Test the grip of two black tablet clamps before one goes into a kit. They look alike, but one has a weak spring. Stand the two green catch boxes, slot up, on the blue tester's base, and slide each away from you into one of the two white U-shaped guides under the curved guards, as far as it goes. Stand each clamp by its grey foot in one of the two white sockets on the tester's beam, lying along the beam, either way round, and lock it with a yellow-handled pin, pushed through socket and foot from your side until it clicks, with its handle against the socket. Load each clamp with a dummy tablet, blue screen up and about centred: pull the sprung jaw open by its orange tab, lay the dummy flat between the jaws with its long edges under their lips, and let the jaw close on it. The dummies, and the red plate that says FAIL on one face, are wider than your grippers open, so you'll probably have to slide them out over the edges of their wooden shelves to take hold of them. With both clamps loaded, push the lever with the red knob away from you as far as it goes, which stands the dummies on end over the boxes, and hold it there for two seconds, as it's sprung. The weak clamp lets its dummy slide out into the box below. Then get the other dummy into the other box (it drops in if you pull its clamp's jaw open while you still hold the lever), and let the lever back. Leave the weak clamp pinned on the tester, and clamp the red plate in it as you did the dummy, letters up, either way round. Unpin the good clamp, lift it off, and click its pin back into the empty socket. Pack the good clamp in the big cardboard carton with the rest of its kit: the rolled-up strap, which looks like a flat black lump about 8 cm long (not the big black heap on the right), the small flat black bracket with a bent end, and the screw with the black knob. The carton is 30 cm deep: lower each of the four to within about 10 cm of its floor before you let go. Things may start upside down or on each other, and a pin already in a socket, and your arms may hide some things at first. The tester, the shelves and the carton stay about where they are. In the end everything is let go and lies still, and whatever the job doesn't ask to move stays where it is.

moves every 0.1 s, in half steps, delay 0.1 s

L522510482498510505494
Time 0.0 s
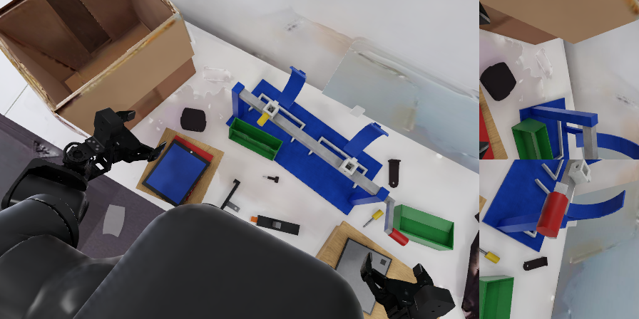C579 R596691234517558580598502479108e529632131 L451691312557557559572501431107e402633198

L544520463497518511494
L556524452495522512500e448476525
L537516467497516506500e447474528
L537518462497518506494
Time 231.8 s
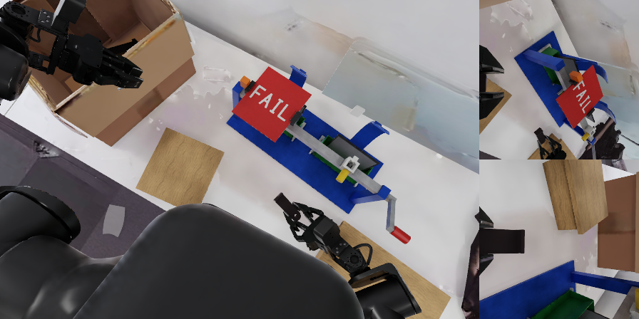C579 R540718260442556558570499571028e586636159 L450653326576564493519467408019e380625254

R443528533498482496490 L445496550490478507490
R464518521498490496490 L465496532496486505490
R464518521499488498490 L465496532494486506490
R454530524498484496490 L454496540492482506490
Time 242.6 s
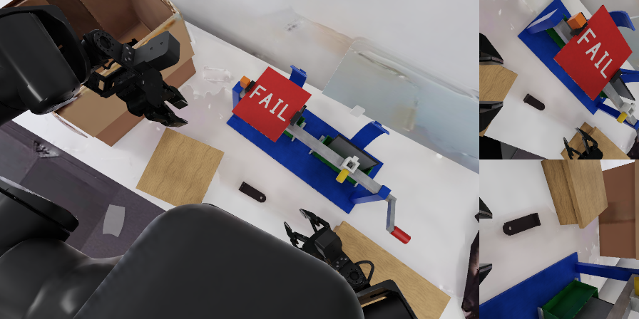C579 R542714254449557564578500563048e587631151 L475659306555582484504478403039e381616272

L532546474505512502500
L538556464504514500500
L526536473503510501500
L524538473501510502500
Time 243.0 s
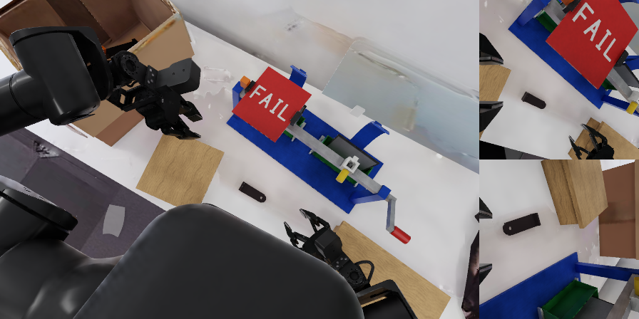C579 R542714254449557564578500563048e587631151 L481668301553583482497481402039e383616275

L533548473505514502500
L538556464504516500500
L527536474502510499500
L527538474500508500506
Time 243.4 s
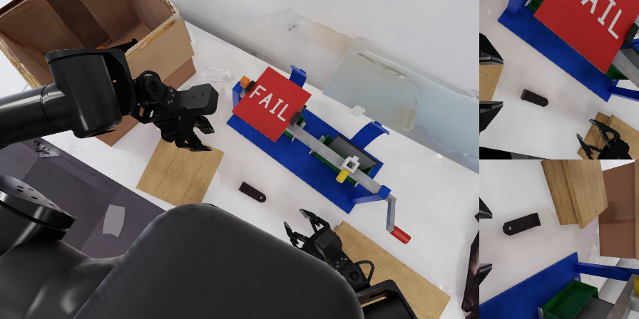C579 R542714254449557564578500563048e587631151 L487677296551584481488484402039e386619277

L534548475504512500506
L539556463504514500500
L527538474503510501500
L527536474503510501500
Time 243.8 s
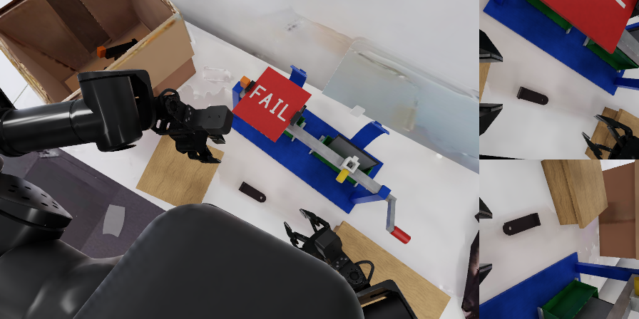C579 R542714254449557564578500563048e587631151 L492687292549585480481488403044e391625278

L534546475504512500500
L538556462503514501500
L527538474503510501500
L529536473502510499500
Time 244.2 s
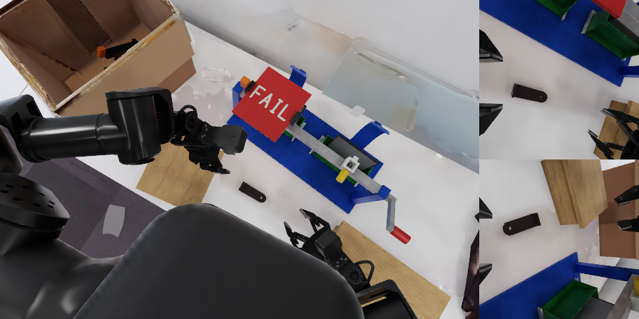C579 R542714254449557564578500563048e587631151 L498696287546586479474491404044e396630279

L534548475504512500500
L538556464503514501500
L526536473503510501500
L527536474503510501505
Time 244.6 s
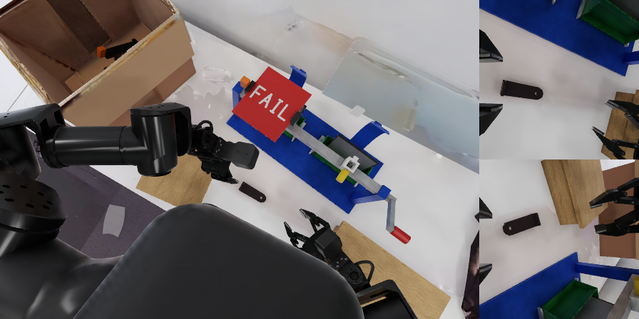C579 R542714254449557564578500563048e587631151 L504705282544587478467493406044e403635279

L534548475505512502505
L537554467504514500500
L527536474503510501500
L521530480503508501500
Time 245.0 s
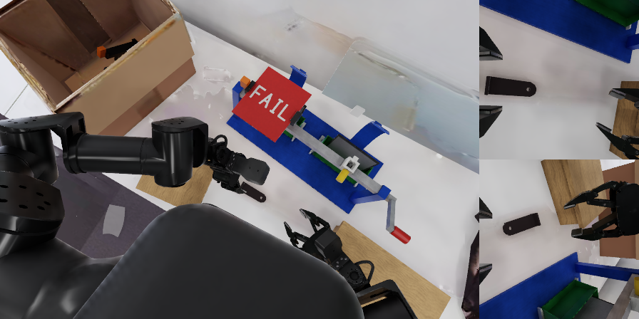C579 R542714254449557564578500563048e587631151 L510714278542588478460496409048e409639279

L523528483503508501500
L520528483503508501500
L518520486502506499500
L514516488502504499500
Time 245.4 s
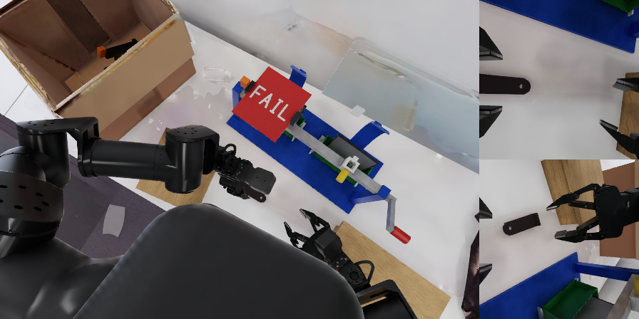C579 R542714254449557564578500563048e587631151 L513720275540589478455498411048e414642278

L513512491502504499500
L513508491
L511508494502504499500
L511508494
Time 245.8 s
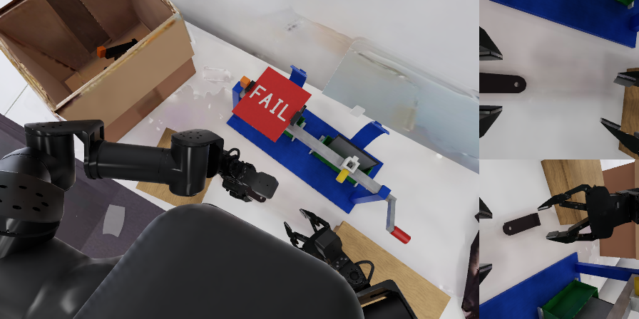C579 R542714254449557564578500563048e587631151 L515723273539589478453498412048e416643278

L510508493e511510490
L511508492502504499500
L507504492
L504500495
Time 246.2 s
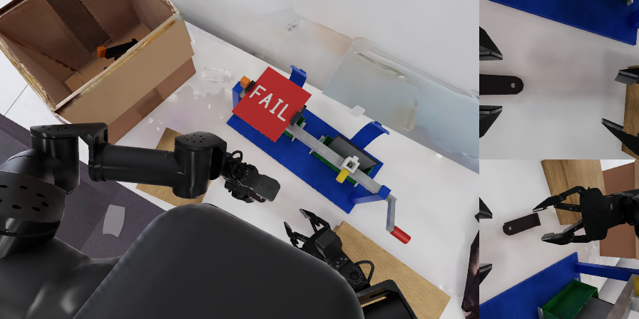C579 R542714254449557564578500563048e587631151 L516725273539589478452499412048e417644277

L505498497
L505498497
L505498497
L504498498
L504496498
L504498498
L504498498
L504498498
L504498498
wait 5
L498522501
L496540500498502501500
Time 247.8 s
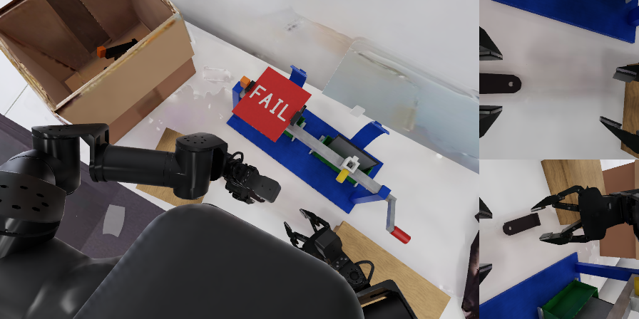C579 R542714254449557564578500563048e587631151 L517726272540589478451500413048e418645277

L491542500
L493534499
L497530499
L496528497
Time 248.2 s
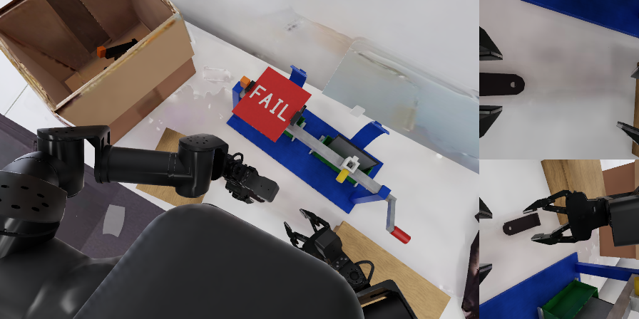C579 R542714254449557564578500563048e587631151 L517732273539589477450499413048e419646276

L496518497
L496514497
L499514498
L498516496
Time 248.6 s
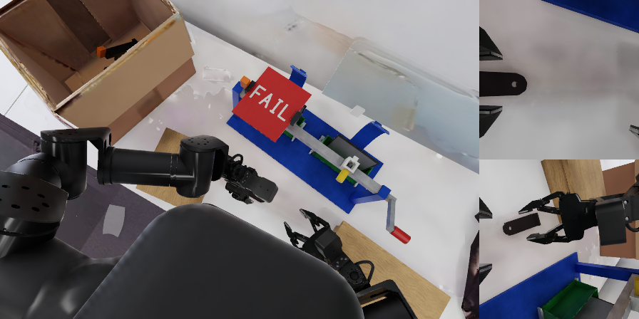C579 R542714254449557564578500563048e587631151 L516736273539589477450499413048e420647275

L497516499
L497516499
L497514499
L498508496
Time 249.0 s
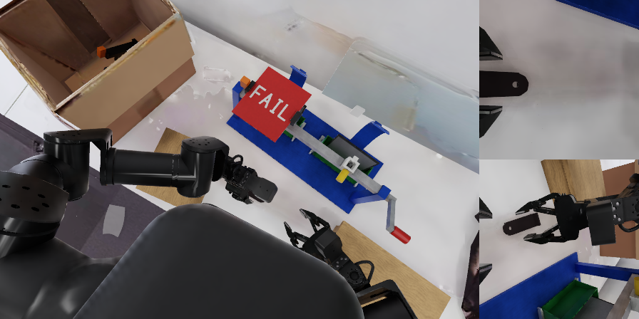C579 R542714254449557564578500563048e587631151 L516738273539589477450499413048e421647275

L498504496
L499502498500500500460
L499502498500500500460
L499502498500500500463
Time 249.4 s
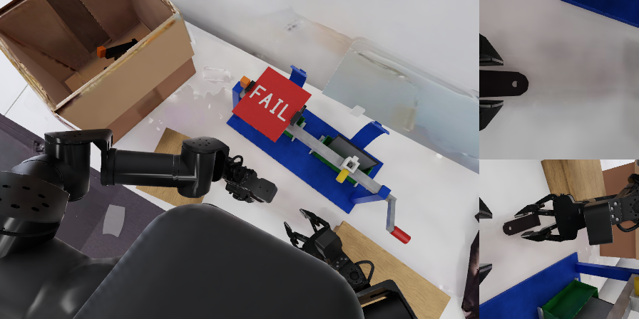C579 R542714254449557564578500563048e587631151 L516739272539589477450499413029e421647275

L499502498500500500472
L497502499500500500471
L497502499500500500471
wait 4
L497468499
L497434499
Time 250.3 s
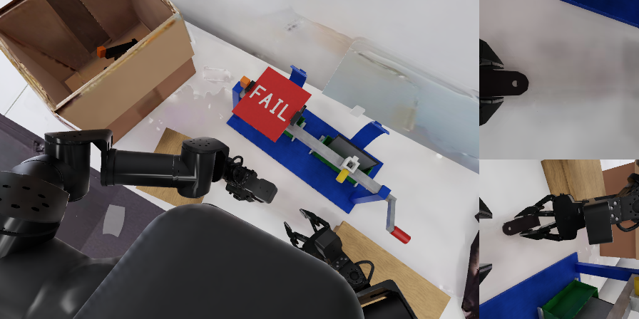C579 R542714254449557564578500563048e587631151 L516738272539589477450499413029e421647275

L501402506498500496490
L499386514496496497490
L486388537489490497490
L476394549484486495490
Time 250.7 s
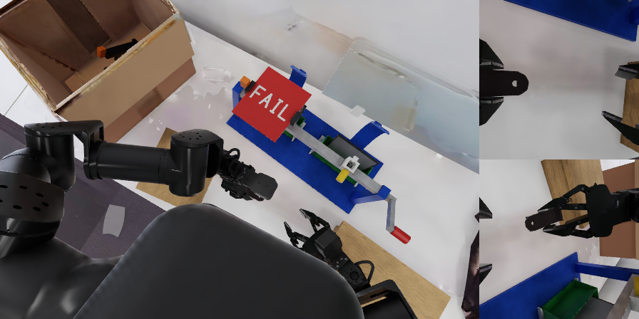C579 R542714254449557564578500563048e587631151 L514720272539588474452495413029e414642278

L462402565485482497490
L465400557482484496490e452470503
L463402558482484496490e457470500
L464402555482482496490
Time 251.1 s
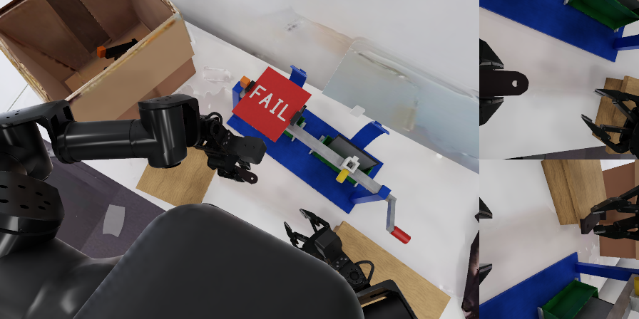C579 R542714254449557564578500563048e587631151 L507700283544583466461483409029e405635281

L462402561483482498490
L462400561482482496490
L462402561484482495490
L461402559485484497490
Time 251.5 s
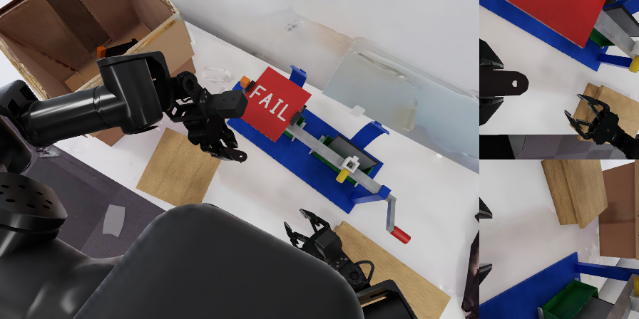C579 R542714254449557564578500563048e587631151 L499680293550576459472469409029e398628282

L456408562485482497490
L452412568486478499490e480474501
L450436563491478500490e480480497
L454456554496480500490
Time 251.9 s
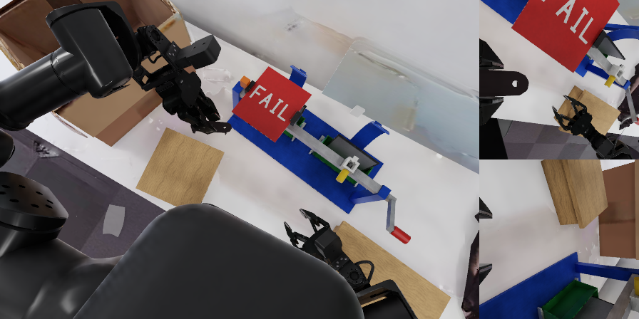C579 R542714254449557564578500563048e587631151 L489663304556571457483459410029e393622283

L451466549494480501490
L469478532496488500490
L466486534499486503490
L455486540499482503490
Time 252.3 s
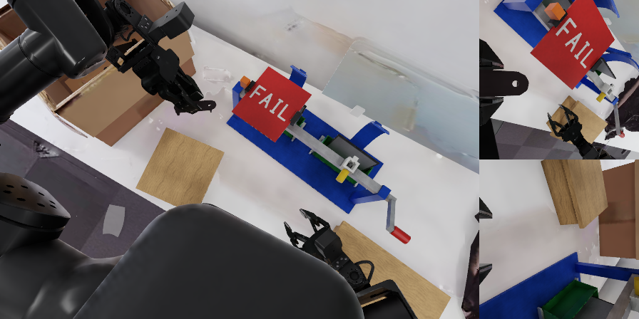C579 R542714254449557564578500563048e587631151 L481657313561569462495456411029e389618282

L446484551499478503490
L465490532499486503490
L465490532501486502490
L454486540499482503490
